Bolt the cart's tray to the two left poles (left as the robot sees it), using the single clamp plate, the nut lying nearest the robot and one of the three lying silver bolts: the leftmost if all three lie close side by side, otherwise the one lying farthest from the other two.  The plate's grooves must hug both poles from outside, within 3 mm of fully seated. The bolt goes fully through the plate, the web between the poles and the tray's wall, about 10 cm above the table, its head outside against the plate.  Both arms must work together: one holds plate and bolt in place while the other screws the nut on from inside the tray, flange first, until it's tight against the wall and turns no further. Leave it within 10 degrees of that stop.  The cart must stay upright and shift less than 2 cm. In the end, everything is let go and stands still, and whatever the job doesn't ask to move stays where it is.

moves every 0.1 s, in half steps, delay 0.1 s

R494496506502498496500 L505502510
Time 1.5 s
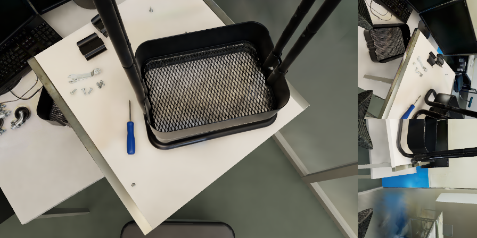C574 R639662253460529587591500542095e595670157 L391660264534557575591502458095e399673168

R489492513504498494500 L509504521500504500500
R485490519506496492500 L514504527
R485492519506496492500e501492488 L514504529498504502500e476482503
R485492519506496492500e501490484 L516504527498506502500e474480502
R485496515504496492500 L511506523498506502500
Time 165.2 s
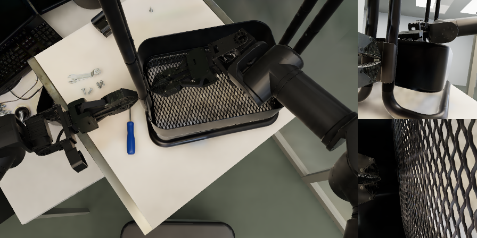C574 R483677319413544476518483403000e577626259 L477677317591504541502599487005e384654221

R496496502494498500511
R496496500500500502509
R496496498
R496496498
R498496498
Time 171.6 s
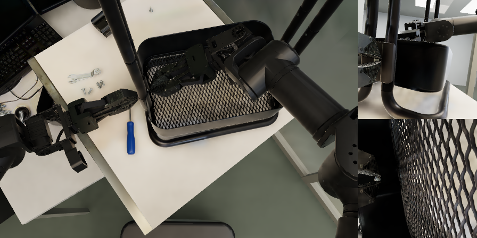C574 R483677320413544477520488403009e575626260 L477677317591504541502599486005e384654221

R500500498514500503500 L498500506
R500500500522500505500 L496500506
R500500498516500503500 L496500506
R502500498 L498500506
L498500504
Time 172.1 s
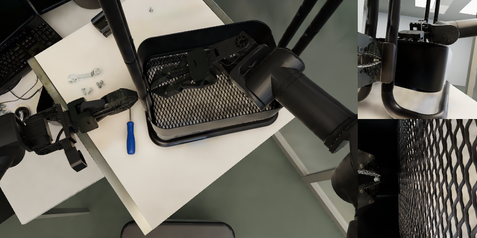C574 R483677320412544482519500402010e580626258 L477677317591504540502599486005e384655221

L498500504
L498500504
L498500504
L498500504
L498500504
L498500504
L498500504
L498500504
L498500504
L498500504
L498500504
R498502500 L498500504
L498500504
R494502498 L498500504
R492500498 L498500504
R490500497 L498500504
R486500497 L498500504
R488500497 L498500504
R488500497 L498500504
R488500497 L498500504
R488500497 L498500504
R488500497 L498500504
R488500497 L498500504
R488500497 L498500504
R488500497 L498500504
R488500497 L498500504
R488500497 L498500504
R488500497 L498500504
R488500497 L498500504
R488500497 L498500504
R488500497 L498500504
R488500497 L498500504
R488500497 L498500504
R488500497 L498500504
R488500497 L498500504
R488500497 L498500504
R490500497
R490500495
R488500495
R488500497
R490500497
R490500495
R490500495
R490500495
R490500495
R490500495
R490500495
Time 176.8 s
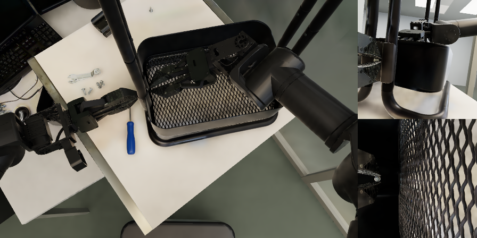C574 R483677320412544483519500402010e579626258 L477677317591504541502599486005e384655221

R490500495
R490500495486500499500
R490500495474500496500
R488500497470498496500
R488500497470498496500
R488500497470500494500
R488500497470500494500
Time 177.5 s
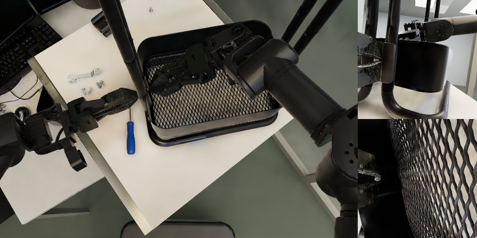C574 R483677320414543472518475405010e568626261 L477677317591504541502599486005e384655221

R488500497470498494500
R488502497468498494500
R486502499480500497500
R486504499494502500500e474506500
R490506497e506502500
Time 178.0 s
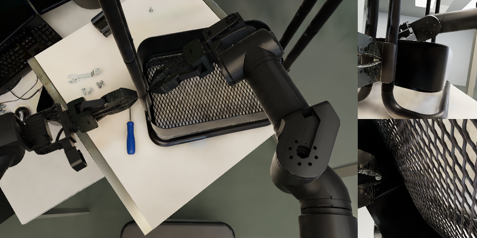C574 R483676320416540464518456412010e552627262 L477677317591504541502599486005e384655221

R490504497
R490504497
R490504497
R490504497
R490504497
R490504497
R490504497
R490504497
R490504497
R490504497
R492504498
R496504498
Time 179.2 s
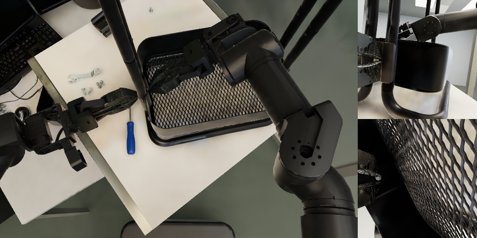C574 R482676320415539464517456412010e553628262 L477677317591504541502599486005e384655221

R498504498
R500504500
hold
R502504500
R504504500
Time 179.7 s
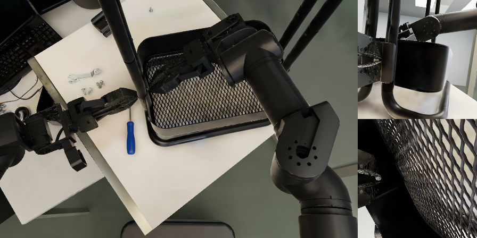C574 R483676320415539464518456412010e552628262 L477677317591504541502599486005e384655221

R506502500
R506502502
R506502502
R504504504514500501500
R504504506530502504500
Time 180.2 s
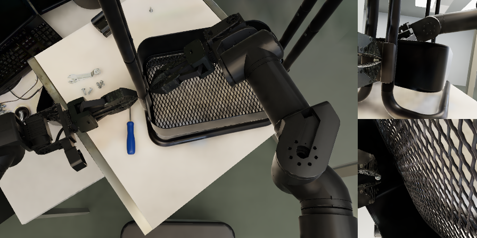C574 R483676320416540465519460410010e557627262 L477677317591504541502599486005e384655221

R508500502537502508500e612490489
R508498500537500510500 L500500502
R506496500537500510500 L502500502
R506500498537502508500
R506498498537502508500 L504500502
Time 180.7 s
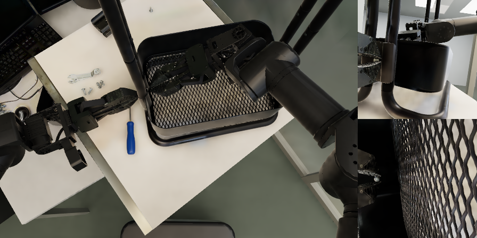C574 R483677320412544480520494402010e576626259 L477677317591504541502599486005e384655221

R506500498537500508500
R506502498535500508500
R506504498535500508500
R506504498520500505500
R504504498
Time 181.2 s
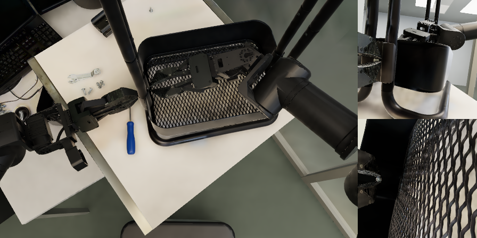C574 R483676320410542492519525405010e586627255 L477677317591504541502599487005e384655221

R504504502
R504504500
R504504500
R502504502
R502504502
R502504502
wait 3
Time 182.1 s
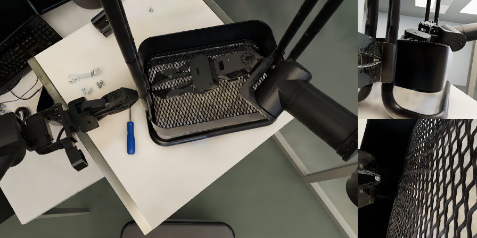C574 R483677320410542493519525405010e587628255 L477677317591504541502599487005e384655221

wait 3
R498502500
R494500500
R490500499
R490498497
R488498497
R488498495
R488498497
